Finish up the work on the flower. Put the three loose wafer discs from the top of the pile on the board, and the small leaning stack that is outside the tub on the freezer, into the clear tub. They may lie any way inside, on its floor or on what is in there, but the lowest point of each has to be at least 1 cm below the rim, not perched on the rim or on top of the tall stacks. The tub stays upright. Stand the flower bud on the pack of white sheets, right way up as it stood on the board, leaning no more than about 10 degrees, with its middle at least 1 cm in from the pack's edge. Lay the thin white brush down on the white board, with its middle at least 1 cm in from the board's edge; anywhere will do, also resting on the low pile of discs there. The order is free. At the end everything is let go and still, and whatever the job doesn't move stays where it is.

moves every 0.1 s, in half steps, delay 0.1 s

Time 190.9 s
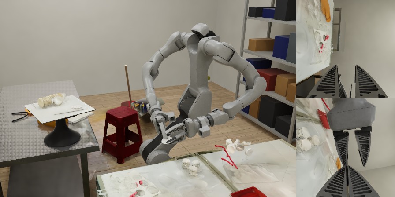C520 R524682600515512402476404484002e513639763 L524675592412514455489401491051e667627671

R499504502 L507504487
R499504504 L507504487
R497504503 L507504487
R497504503 L507504487
R499504504 L507504487
R499504504 L507504487
R497504503 L507504487
R497504501 L507504487
R499504504 L507504487
R499504504 L507504487
R497504503 L507504487
R497504501 L507504487
R499504504 L507504487
R499504504 L507504487
R497504503 L507504487
R497504501 L507504487
R499504502 L507504487
R499504502 L507504487
R497504503 L507504487
R497504503 L507504487
R499504502 L507504487
R499504502 L507504487
R497504503 L507504487
R497504503 L507504487
R499504502 L507504487
R499504502 L507504487
R497504503 L507504487
R497504503 L507504487
R499504504 L507504487
R499504504 L507504487
R499504504 L507504487
R499504502 L507504487
R499504502 L507504487
R499504504 L508504488
R499504504 L507504487
R499504504 L507504487
R499504504 L507504487
R499504504 L507504487
R499504502 L507504487
R499504502 L508504488
R499504504 L508504488
R499504504 L507504487
R499504502 L507504487
R499504502 L507504487
R499504504 L507504487
R499504504 L507504487
R499504504 L508504488
R499504502 L508504488
R499504502 L507504487
R499504504 L507504487
R499504504 L507504487
R499504504 L507504487
R499504502 L508504488
R499504502 L508504488
R499504504 L507504487
R499504504 L507504487
R499504504 L507504487
R499504502 L507504487
R497504501 L508504488
R497504503 L508504488
R499504504 L507504487
R499504504 L507504487
R497504503 L507504487
R497504501 L508504488
R499504504 L508504488
R499504504 L507504487
R499504504 L507504487
R497504503 L507504487
R497504503 L508504488
R499504504 L508504488
R499504504 L507504487
R497504503 L507504487
R497504501 L507504487
R499504502 L508504488
R497504503 L508504488
R497504503 L507504487
R499504504 L507504487
R499504504 L507504487
R497504503 L508504488
R497504503 L508504488
R497504503 L507504487
R497504503 L507504487
R497504503 L507504487
R497504503 L508504488
R497504503 L508504488
R497504503 L507504487
R497504503 L507504487
R497504503 L507504487
R497504503 L508504488
R497504503 L508504488
R497504503 L507504487
R497504503 L507504487
R497504503 L507504487
R497504503 L507504487
R497504503 L508504488
R497504503 L508504488
R497504503 L507504487
R497504503 L507504487
R497504503 L507504487
R497504503 L507504487
R499504504 L508504488
R499504504 L508504488
R497504503 L507504487
R499506504 L507504487
R499504504 L507504487
R499504504 L508504488
R498506506 L508504488
R498506506 L507504487
